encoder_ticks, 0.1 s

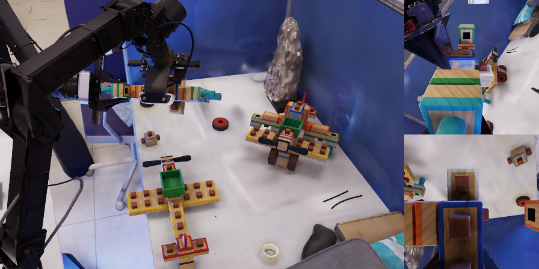R joints 26 111 125 -71 -7 155, 413 -68 273, 39 35 -85, -78 61 -11, 31. L joints -53 88 35 58 -23 59, 308 -13 234, 84 -54 4, -29 -52 -80, 31. Camera 161 -819 740, 31 71 -63, 92 -40 0
2344,3311,3468,1240,1972,3816,31,1445,3046,2450,2703,1782,2720,31

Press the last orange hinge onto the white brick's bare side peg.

2344,3311,3468,1240,1972,3816,0,1443,3049,2449,2707,1781,2720,0
